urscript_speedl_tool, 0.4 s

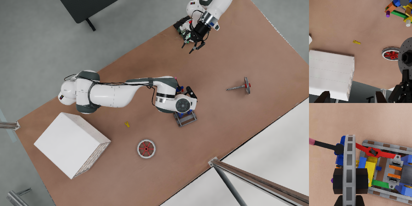R 152 1149 246, 7 95 32, 57 22 -79, 13. L 190 999 520, -53 61 -59, 81 16 -57, 52. Camera 1466, -1 98 18, 100 1 0

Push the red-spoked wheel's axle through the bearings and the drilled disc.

speedl(in_tool([0.011, 0.088, 0.021, -0.53, -0.63, -1.40]), a=5) # right
rq_move(255) # right
speedl(in_tool([0.090, 0.194, -0.159, 0.02, 0.25, 0.56]), a=5) # left
rq_move(106) # left
